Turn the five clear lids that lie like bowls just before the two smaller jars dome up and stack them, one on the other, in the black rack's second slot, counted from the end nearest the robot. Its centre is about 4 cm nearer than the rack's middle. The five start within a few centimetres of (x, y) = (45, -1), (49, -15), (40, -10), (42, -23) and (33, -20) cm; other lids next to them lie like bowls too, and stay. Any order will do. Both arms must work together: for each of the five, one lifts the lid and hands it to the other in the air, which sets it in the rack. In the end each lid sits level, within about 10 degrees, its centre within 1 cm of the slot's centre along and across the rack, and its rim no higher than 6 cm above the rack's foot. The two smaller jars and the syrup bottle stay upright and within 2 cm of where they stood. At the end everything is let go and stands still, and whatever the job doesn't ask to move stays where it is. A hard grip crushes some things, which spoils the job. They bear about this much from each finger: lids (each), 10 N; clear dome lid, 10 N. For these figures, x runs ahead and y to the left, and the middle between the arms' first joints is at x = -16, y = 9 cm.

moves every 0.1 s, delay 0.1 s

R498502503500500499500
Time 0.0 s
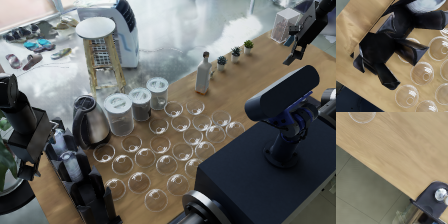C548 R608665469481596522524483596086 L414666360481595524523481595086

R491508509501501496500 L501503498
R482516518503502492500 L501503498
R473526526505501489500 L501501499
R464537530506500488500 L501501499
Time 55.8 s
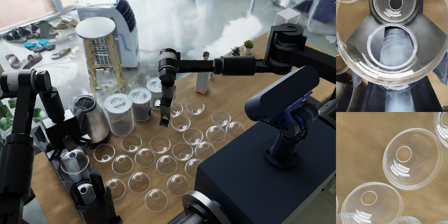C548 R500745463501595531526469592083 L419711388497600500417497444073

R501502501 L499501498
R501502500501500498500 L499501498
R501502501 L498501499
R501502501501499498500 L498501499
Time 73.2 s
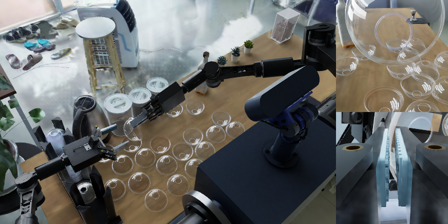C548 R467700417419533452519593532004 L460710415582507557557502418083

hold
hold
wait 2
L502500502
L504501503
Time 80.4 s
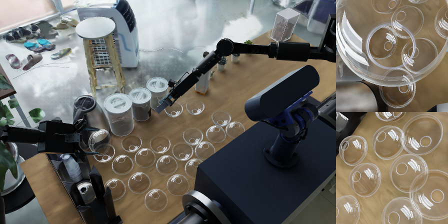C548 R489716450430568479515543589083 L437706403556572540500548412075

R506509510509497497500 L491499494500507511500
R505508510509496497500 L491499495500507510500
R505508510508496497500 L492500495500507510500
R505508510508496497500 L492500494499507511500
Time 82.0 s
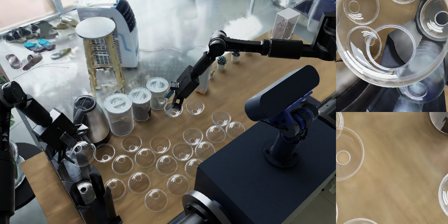C548 R498731468450586503495494600083 L424708393517598513436522426075

R505510508507495495500 L496501496496509508500
R505510509507495495500 L496502496497508507500
R505510509507494495500 L496502497497508507500
R504510508507494495500 L496502497496508507500
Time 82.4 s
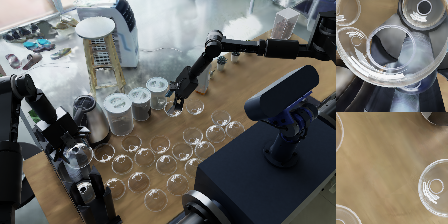C548 R499735472456589509487484598083 L422709391508599507426510434075

R504510507507495496500 L497501497497507506500
R504509507507495495500 L497501497497505505500
R504509507507494494500 L497502497497505504500
R503508505506495495500 L498502498498504503500
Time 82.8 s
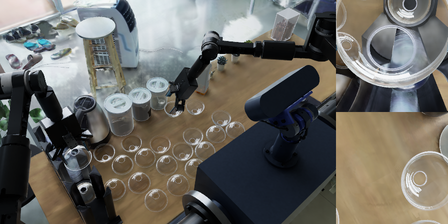C548 R501738475461591514479476595083 L421709390502600503421503439075

R503507504506495495500 L497501498498503502500
R504507504506494494500 L497501497498503502500
R503506503506495494500 L498501498499502502500
R502506503506495494500 L498501498500502502500
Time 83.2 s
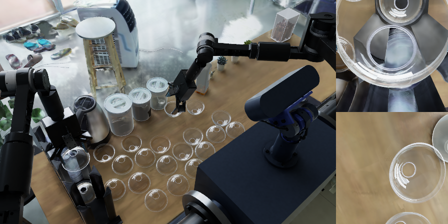C548 R502741477467592520471470591083 L420710389499600500418499442075

R502505503505494494500 L498501498
R502505502504495495500 L498501498
R502505502504496495500 L498501498
R502504501504495495500 L499501499
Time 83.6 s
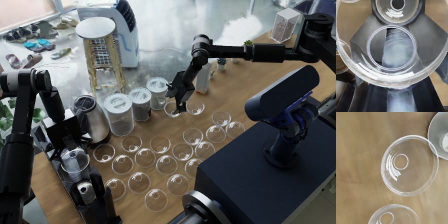C548 R503743479473593525462466586083 L419710388498600500418498443075

R502504500504495496500 L499501499
R502504501503496496500 L499501499
R501504501502497496500 L499501499
R501503500502498498500 L499501499
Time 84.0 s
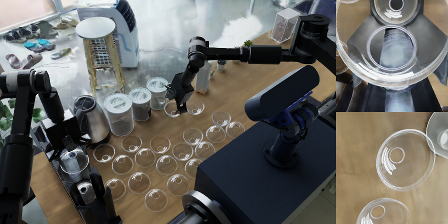C548 R504744480477593528455464582083 L419710388498600500418498443075

R501503500 L498501498
R501503500501499499500 L498501499
R501503500 L499501499
R501503500500499498500 L499501499
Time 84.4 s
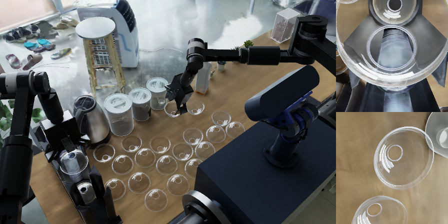C548 R504745480478593529454464581083 L418711387498600500418498443075

R502503500 L499501499
R501503500501499499500 L499501499
R501503501 L499501499
R501503500501498499500 L499501499
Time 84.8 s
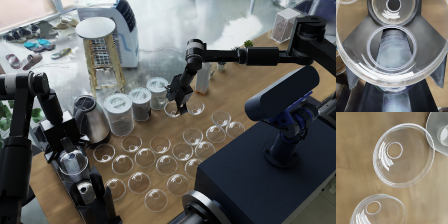C548 R505746481479593530454463581083 L418711387498600500418498443075

R502503500 L499501499
R502503500500499498500 L499501499
R501502500 L499501499
R500502500500499499500 L499501499
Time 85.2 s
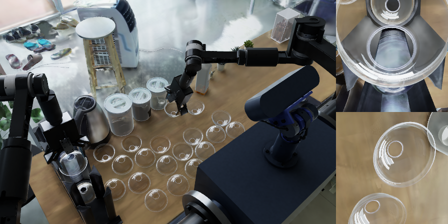C548 R505747481480593531452464580083 L417712386498600500418498443075

hold
hold
hold
hold
R504503501500499500460 L499506500
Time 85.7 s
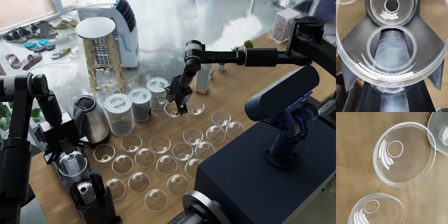C548 R505747481481593531451464579083 L417712386498600500418498443075

R507506502500499500460 L499512500499501500500
R508507503500500500460 L500514500
R507506502500500500465 L500514500
R507506502500500500485 L500514500
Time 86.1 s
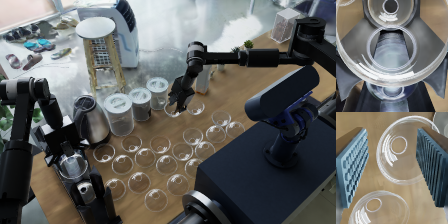C548 R508749482481593531450464579023 L417717386498600499417498444075

R507507503 L500515500
R507507503 L500514500
R507507503 L500514499
R506507503 L500514499
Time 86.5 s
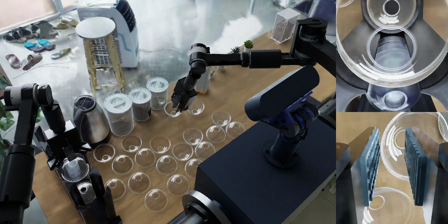C548 R510752483480593531450464579018 L417723386498600499417498445075

R505508503 L500515500
R505508503 L500514500
R506508502 L500514500
R504508502 L500514500
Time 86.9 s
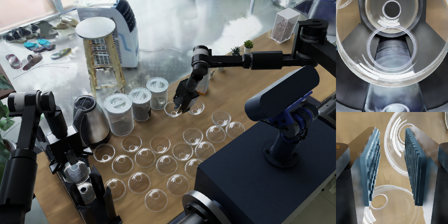C548 R513755484480593531451464579018 L417729386498600499417498445075

R503508503 L500514500
R502508503 L500514499
R502508503 L500515499
R503508502 L500514500
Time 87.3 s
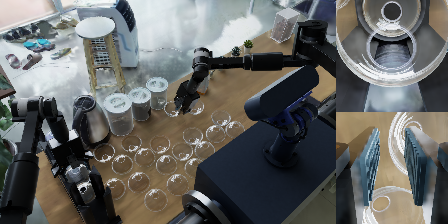C548 R513758485480593530450464579018 L417735386498600499417498445075

R502507502 L500514500
R501506502 L500514500
R500506502 L500514500
R500506502 L500514499
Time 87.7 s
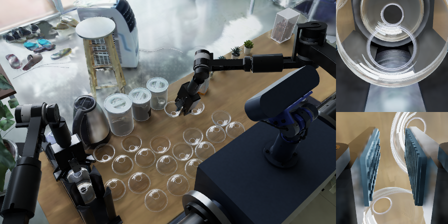C548 R514761486480593531451464579018 L417741386498600499417498445075

R500506501 L500514499
R500506501 L500514500
R499505501 L500514500
R499504501 L500514500
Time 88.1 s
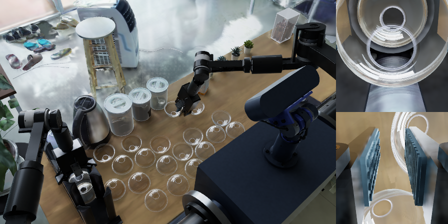C548 R514763487481593531451464579018 L417747386497600499417498444075

R500504501 L500515500
R500504501 L500514500
R499504501 L500513500
R499504501 L500512500
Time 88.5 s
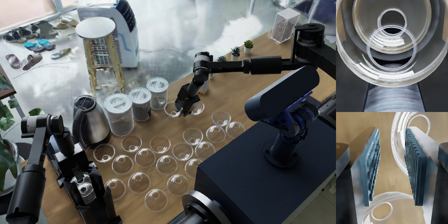C548 R514765488481593531451464579018 L417752386497600499417497444075

R500503500 L500510500
R500503501 L500509500
R499503501 L500509500
R499503500 L500508500
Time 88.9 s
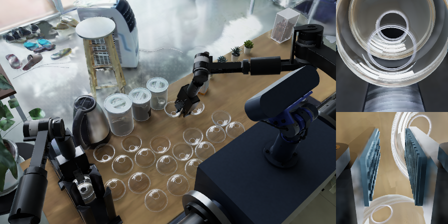C548 R514766488481593531451464579018 L416757386497600499417497444075

R500503500 L500507500
R500502500 L500506500
R499502501 L500506500
R499502501 L500506500
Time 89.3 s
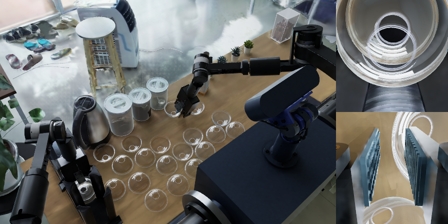C548 R514767488481593531451464579018 L416759386497600499417497444075

R500502500 L501505500
R500502500 L500504500
L500503500
R500502500 L500503500
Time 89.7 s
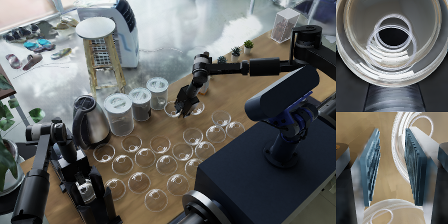C548 R514768489481593531451464579018 L416761386497600499417497444075

R499502501 L500504500
R499502501 L500504500
R500502500 L500503500
L500502500
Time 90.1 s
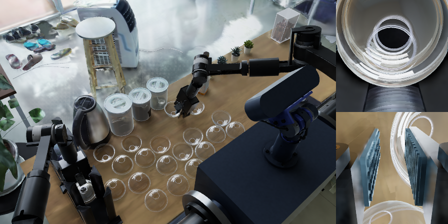C548 R513769489481593531451464579018 L416762386497600499417497444075

R500502500 L501502500
L500502500
R499502500 L500503500
L500503500
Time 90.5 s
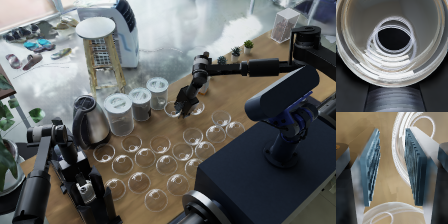C548 R513769489481593531451464579018 L416763386497600499417497444075

R500501501 L500502500
R500501501 L500502500
R500502500 L500502500
R500502500 L500503500
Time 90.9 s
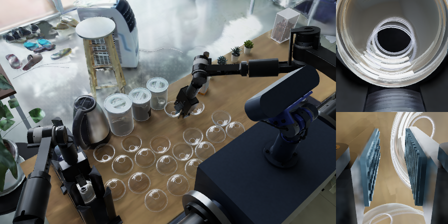C548 R513770489481593531451464579018 L416764386497600499417497444075

L500502500
hold
hold
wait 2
R499501500500500500488 L500500500500500500510
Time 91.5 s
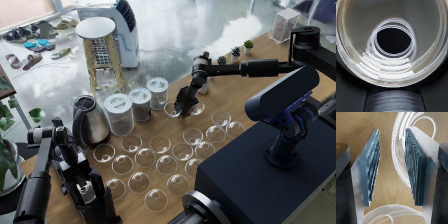C548 R513770489481593531451464579016 L416765386497600499417497444075

R499500500500500500488 L500500500500500500510
R500500500500500500493 L500500500500500500509
hold
hold
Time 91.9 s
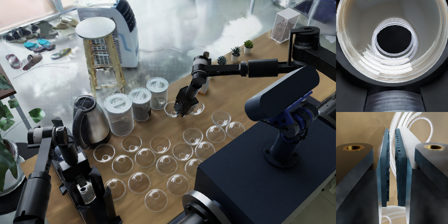C548 R513770490480593531451463579003 L416765386497600499417497444083

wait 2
R500494499 L501495500
R499488499 L501489500
R499486499 L500487500
R499486499 L499487500
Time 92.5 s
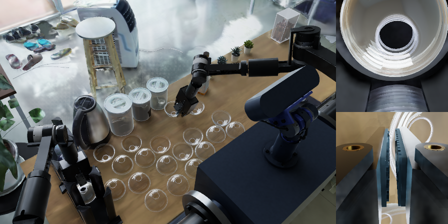C548 R513766488481593530450464579004 L416761386497600500417497445083

R499490499 L500490500
R499489498 L500490500
R499487497 L500487500
R498486497500501501500 L500486500
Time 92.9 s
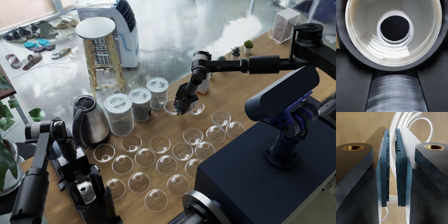C548 R512762487481593530450464579004 L417757386497600500417497445083

R497487496499502501500 L500487501
R497487495499501501500 L500487500
R497487495499501502500 L500486500
R497487494498502503500 L500486500
